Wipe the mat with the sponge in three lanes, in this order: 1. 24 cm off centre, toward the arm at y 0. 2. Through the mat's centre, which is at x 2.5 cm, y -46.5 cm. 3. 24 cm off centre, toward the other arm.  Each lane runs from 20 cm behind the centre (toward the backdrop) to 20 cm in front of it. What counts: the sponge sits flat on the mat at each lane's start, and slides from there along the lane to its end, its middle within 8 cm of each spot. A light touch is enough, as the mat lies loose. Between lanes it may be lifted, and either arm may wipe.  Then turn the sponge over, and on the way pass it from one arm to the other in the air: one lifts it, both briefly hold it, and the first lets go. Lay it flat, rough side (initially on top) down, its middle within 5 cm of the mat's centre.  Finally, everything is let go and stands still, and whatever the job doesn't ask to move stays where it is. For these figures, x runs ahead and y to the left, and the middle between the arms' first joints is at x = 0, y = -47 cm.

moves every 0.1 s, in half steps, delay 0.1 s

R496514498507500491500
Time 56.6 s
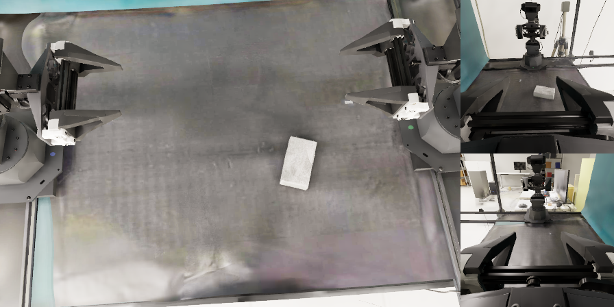C572 R546630324400499494494498600068 L462630317600501505505501400067

R495528494514498481500
R491538489519496471500
R487540487519494469500
R487540483519492467500
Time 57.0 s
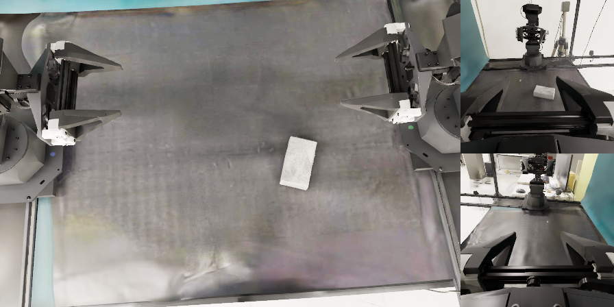C572 R545638324401516494492489599068 L462630317600501505505501400067

R485540483521488468500
R485542483521486466500
R485540483519482467500
R487538483515480469500
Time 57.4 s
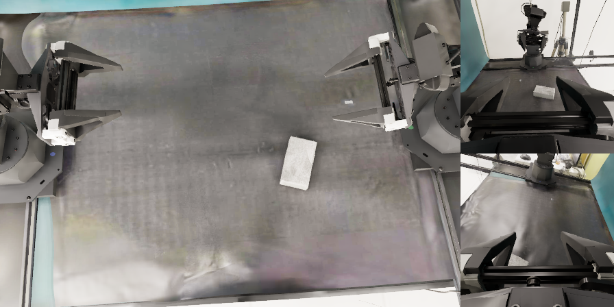C572 R543650321410542490478475594068 L462630317600501505505501400067

R487540485509480469500
R485538487503480470500
R485538487503478470500
R487538487502476472500
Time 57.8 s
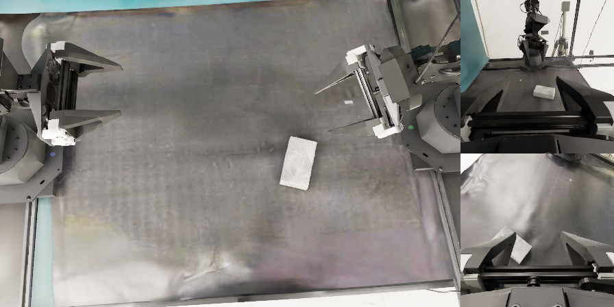C572 R542658319421558482461474588068 L462630317600501505505501400067

R487538485502472474500
R487538487500470476500
R487538487500468478500
R487536487498466480500
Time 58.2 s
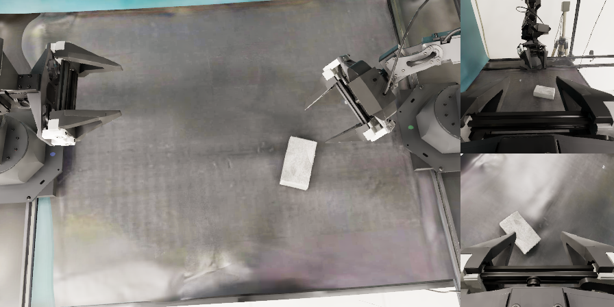C572 R541668317437572471441480578068 L462630317600501505505501400067

R487538487496464482500
R487538487491464483500
R487536487491462487500
R489534489491464489500
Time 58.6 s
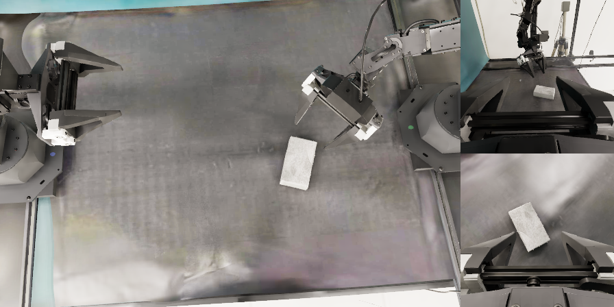C572 R540677315455578456422489561068 L462630317600501505505501400067

R489528491491468491500
R489522491491474493500
R491506493492486497500
R493502493492486499500
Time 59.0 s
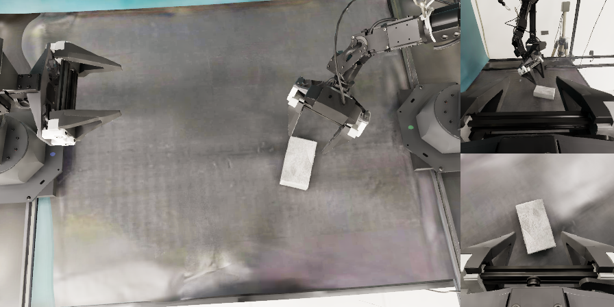C572 R540684314468578447412497548068 L462630317600501505505501400067

R492502495494482501500
R494504496492480499500
R492504495492482499500
R492498495494488501500
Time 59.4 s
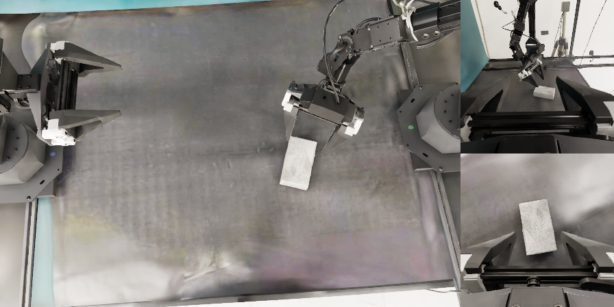C572 R540686313475577441408500538068 L462630317600501505505501400067

R494498496494484501500
R494500496492478501500
R494496496492482501500
R496492496494490501500
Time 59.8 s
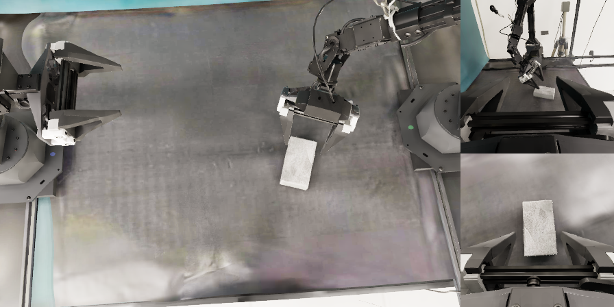C572 R540689313483575436404502528068 L462630317600501505505501400067

R496488498
R496488498
R494486497
R494486496
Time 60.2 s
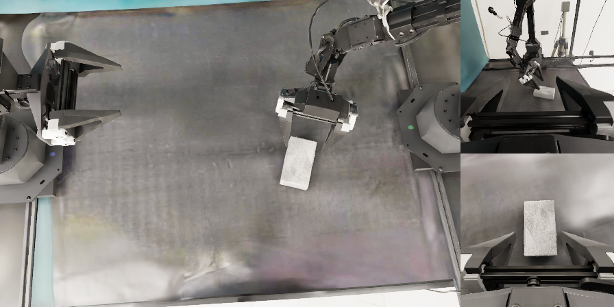C572 R539688313484574435404502527068 L462630317600501505505501400067

R494488497
R496490498
R498492500
R498494500
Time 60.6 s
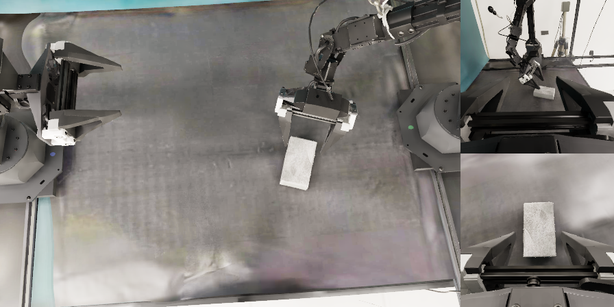C572 R539687313483574435404502527068 L462630317600501505505501400067

hold
hold
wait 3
R502510498
R502518496502498500500
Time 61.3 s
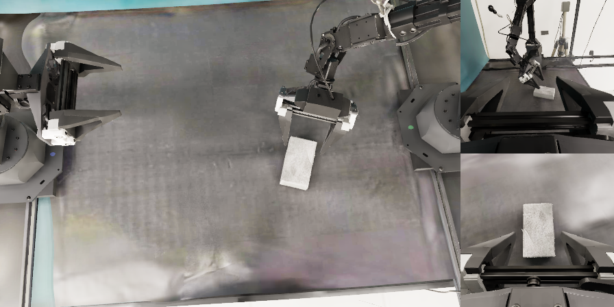C572 R539687313482574435404500526068 L462630317600501505505501400067

R504526494
R507534493
R509538491499498494500
R511538489499498494500
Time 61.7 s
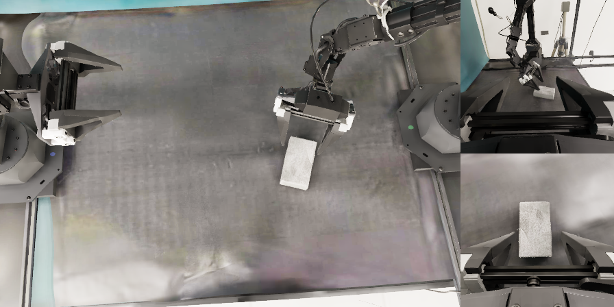C572 R538690313481574435404498526068 L462630317600501505505501400067

R511538487499498494500
R511538487499498494500
R513530489
R513528491501500494500
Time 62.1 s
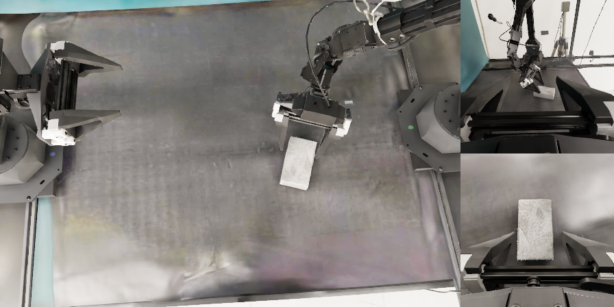C572 R538694312481574435403499526068 L462630317600501505505501400067

R511528491
R513528489
R511528491499498494500
R507530491499498494500
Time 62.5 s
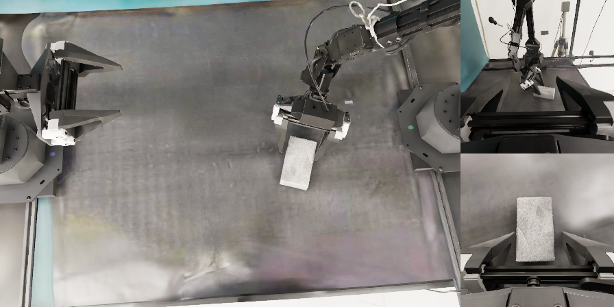C572 R538696312481574435404498526068 L462630317600501505505501400067

R507524493499498494500
R507516493
R504512496
R504510494
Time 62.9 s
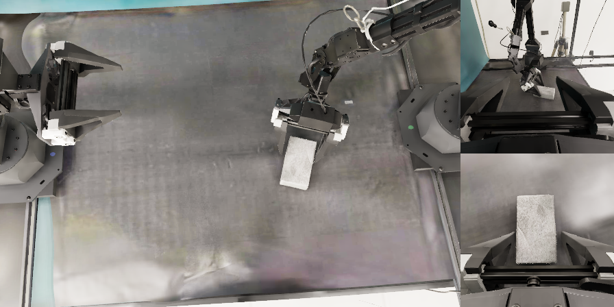C572 R538698312482574435404500526068 L462630317600501505505501400067

R504508494
R504508494
R502508496
R502504498
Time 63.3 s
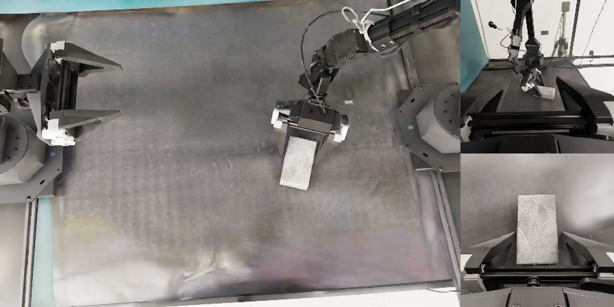C572 R538699311483574435403501526068 L462630317600501505505501400067

hold
hold
hold
R502502500500500500471
R500502500502500500471
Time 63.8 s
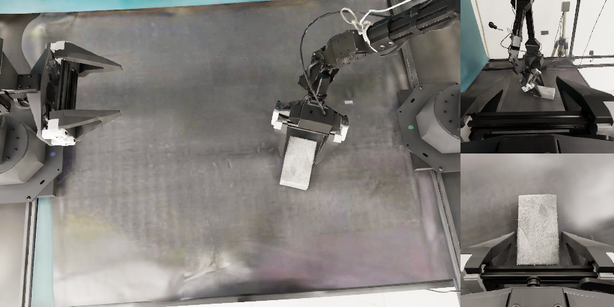C572 R538699311484574435403501525056 L462630317600501505505501400067

R500500500500500500483
R502500500500500500492
R502500500500500500492
R502500500500502500492
R483480511500508500490
R468458521500514502490
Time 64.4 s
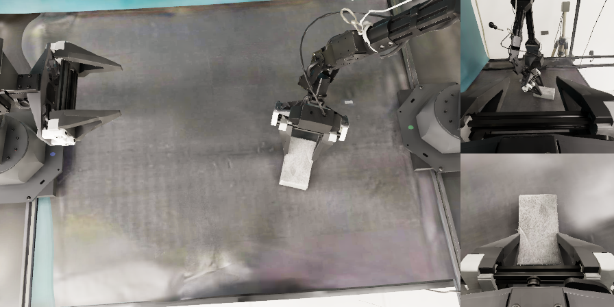C572 R538699311484574435403502526048 L462630317600501505505501400067

R445452535500522504490
R432458548500532504490
R438468545502530504490
R436478545502532502490
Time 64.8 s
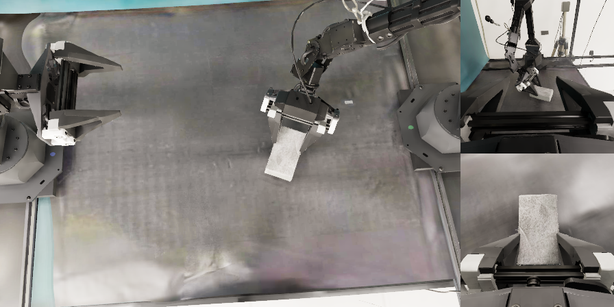C572 R529693317475574438408502540048 L462630317600501505505501400067

R430484548502534502490
R440490543500530502490
R438492549500532502490
R431494550500534500490
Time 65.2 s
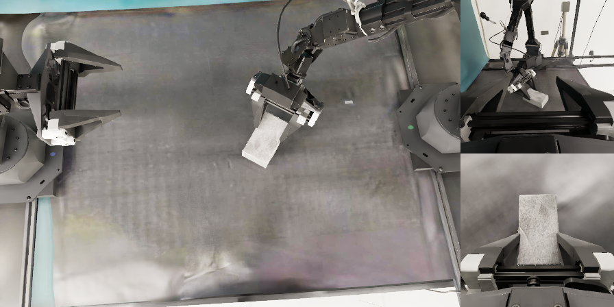C572 R519692323464574443416502555048 L462630317600501505505501400067

R440494545502530502490
R436492547502530502490
R431492550502534502490
R440492545500530502490
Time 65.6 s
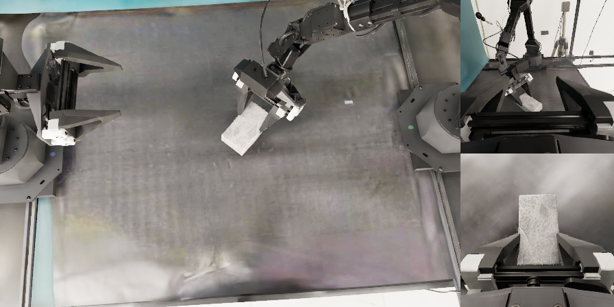C572 R508692331455575452429502570048 L462630317600501505505501400067

R438490549500530502490
R429488554502534502490
R440490547502530502490
R440490549504530502490
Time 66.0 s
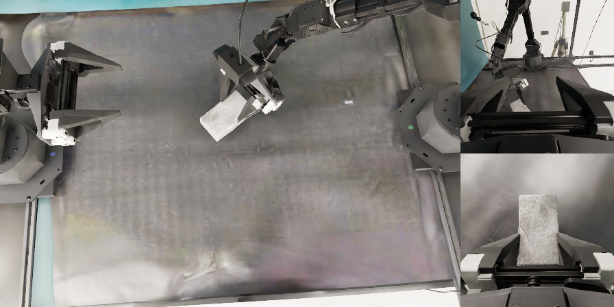C572 R499692337448575460441503581048 L462630317600501505505501400067

R431486554504534504490
R440488547504528504490
R438486547502528504490
R429484550502532502490
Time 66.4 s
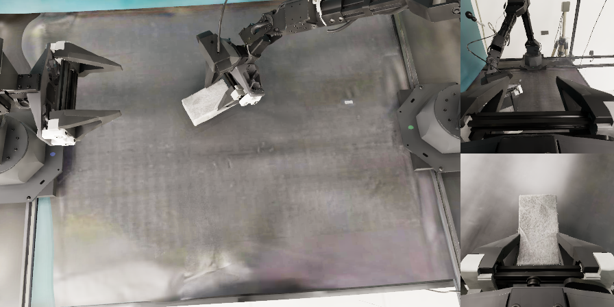C572 R488692346442576471459503591048 L462630317600501505505501400067

R438484545504528504490
R436482543506526504490
R430480544504528504490
R438480541503524506490
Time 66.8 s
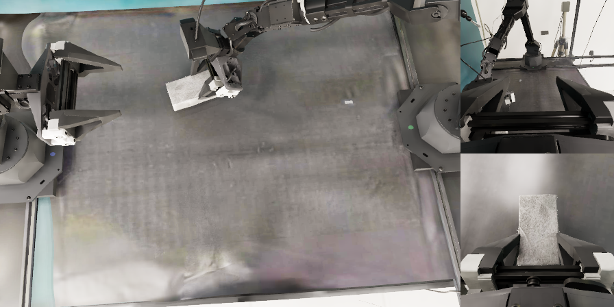C572 R479692352439577480474504596048 L462630317600501505505501400067

R436478543505524506490
R428476548505528506490
R436476541505522506490
R434472541505522508490
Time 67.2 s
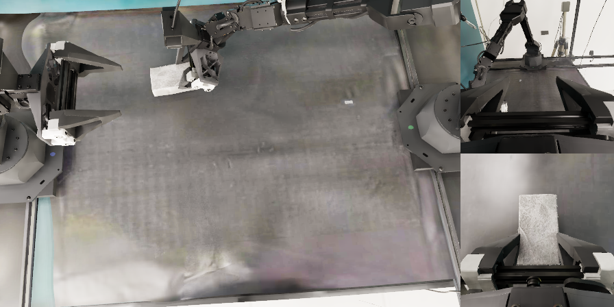C572 R470693359437577490489503599048 L462630317600501505505501400067

R426468546505526508490
R434470539505522508490
R434470541507520509490
R432474542505522508490
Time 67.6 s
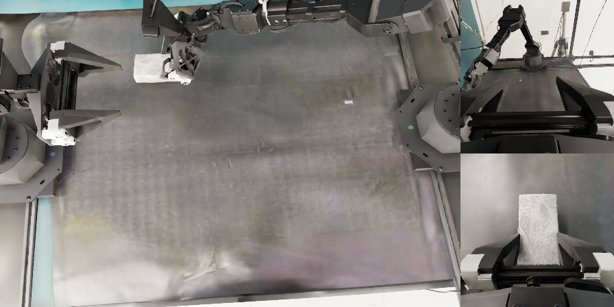C572 R459693367436577502506503600048 L462630317600501505505501400067

R438474541505520506490
R445476533505518508490
R451476528505518508490
R456478524505516508490
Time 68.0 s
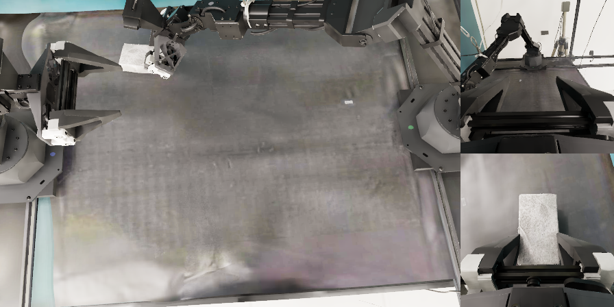C572 R453695372437577509517502599048 L462630317600501505505501400067

R460472521507512509490
R467470515505508508490
R475472514505508508490
R481474510503506508490
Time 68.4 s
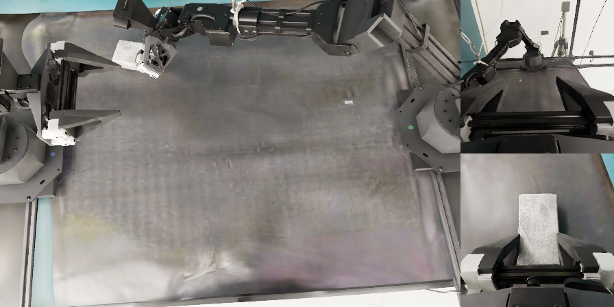C572 R449697375438577514524501597048 L462630317600501505505501400067

R481474508503506508490
R482476504503506508490
R484474505503504508490
R486472503503502508490
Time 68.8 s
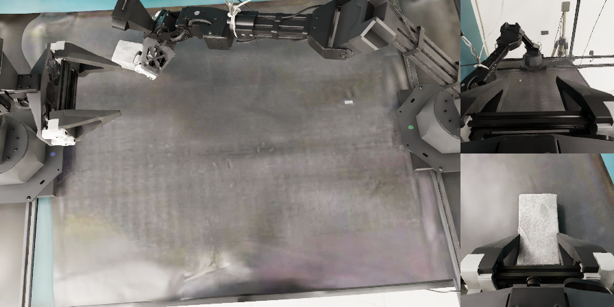C572 R448699375439577516526500596048 L462630317600501505505501400067

R486470505503502510490
R486468505503502508490
R486466503503500508490
R488470503501500508490
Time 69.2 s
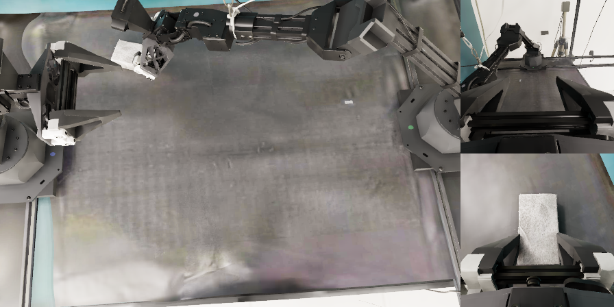C572 R448699375439577517527500596048 L462630317600501505505501400067

R490470505503500508490
R490470503503500508490
R492474501
R494476499
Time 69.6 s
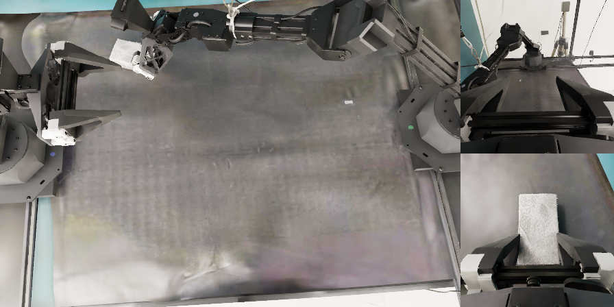C572 R447699376437576517527500596048 L462630317600501505505501400067

R496478500
R496478502
R498482502
R498486500
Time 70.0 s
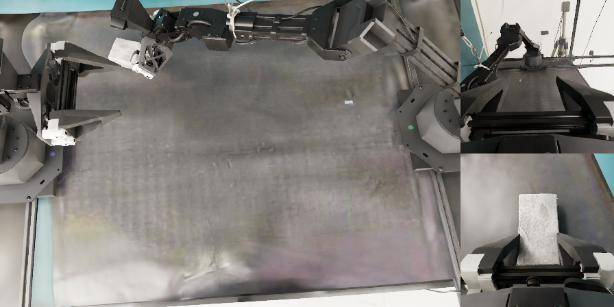C572 R447697376436575518527500596048 L462630317600501505505501400067

R500492500
hold
hold
hold
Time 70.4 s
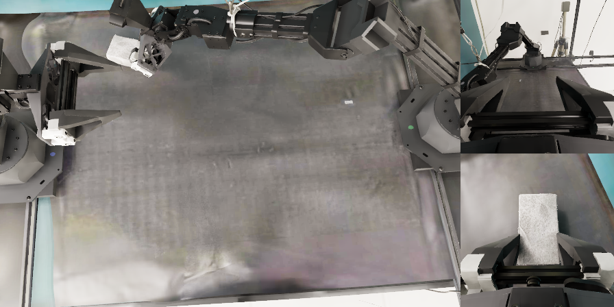C572 R446696376436574518527500596048 L462630317600501505505501400067

R502506500
hold
R500508500
R502516500
R502520500
R502522500
R502526500
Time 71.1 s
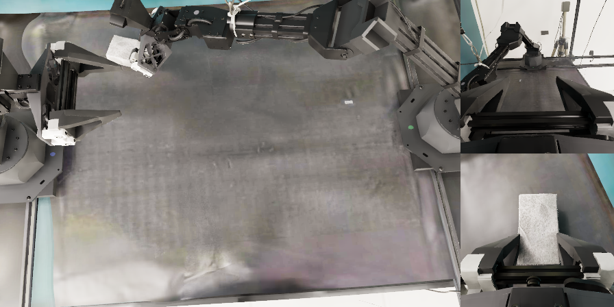C572 R446696376435574518527500596048 L462630317600501505505501400067

R502528502
R504530500
R506532499
R506528499
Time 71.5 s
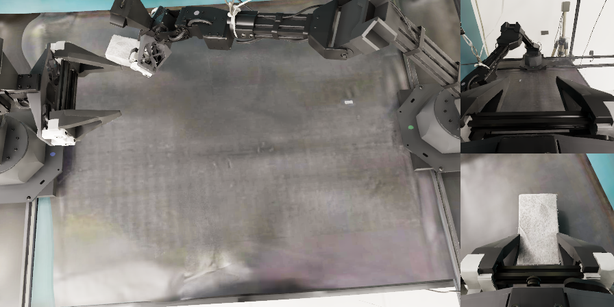C572 R446696376434573518527500596048 L462630317600501505505501400067

R504528500
R504528500
R504528498
R504524500
R502520498
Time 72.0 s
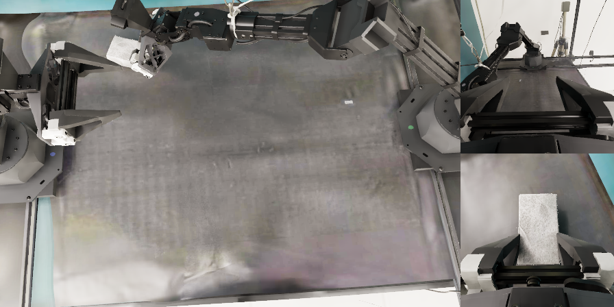C572 R446698376435574518527500596048 L462630317600501505505501400067

R502514500
R502508500
hold
hold
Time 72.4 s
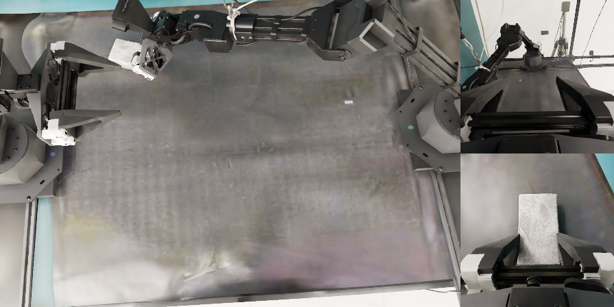C572 R446700376436574518527500596048 L462630317600501505505501400067

hold
R500504500
R500504500
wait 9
R494500477500496500490
R488500455498492498490
R482500428498488500490
R480500406498486500490
R484502410500486500490
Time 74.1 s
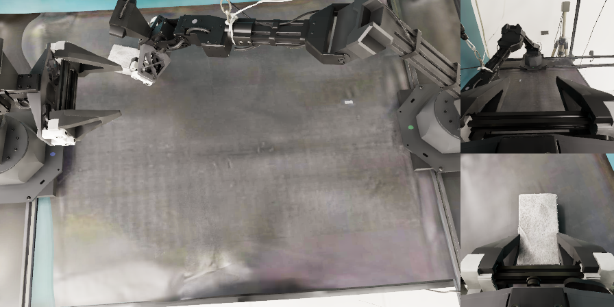C572 R444699369435574515523500597047 L462630317600501505505501400067

R486502408500486498490
R488502411500486498490
R490502425498488498490
R493504419498488500490
